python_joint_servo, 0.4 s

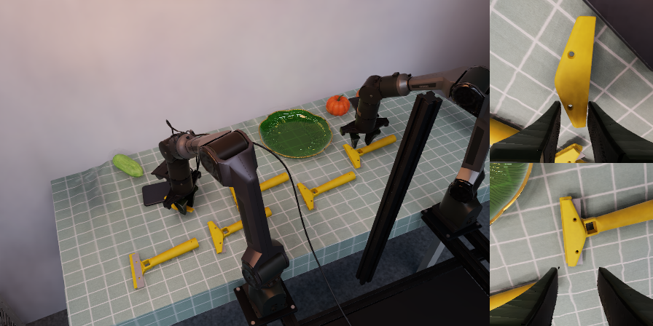R joints 25 99 -62 -9 56 43, 298 -183 98, 8 -9 -99, -22 -97 8, 36. L joints 15 112 -69 -2 55 -19, 325 382 46, -7 -1 -100, 56 -83 -4, 24. Camera -459 557 1016, 64 -29 -71, -42 -91 0
right.servo_j([0.435, 1.721, -1.085, -0.153, 0.980, 0.747])
right.gripper.move(0.036)
left.servo_j([0.269, 1.962, -1.200, -0.032, 0.953, -0.326])
left.gripper.move(0.024)

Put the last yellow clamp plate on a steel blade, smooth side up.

left.servo_j([0.418, 1.904, -1.169, -0.032, 0.991, -0.549])
left.gripper.move(0.019)
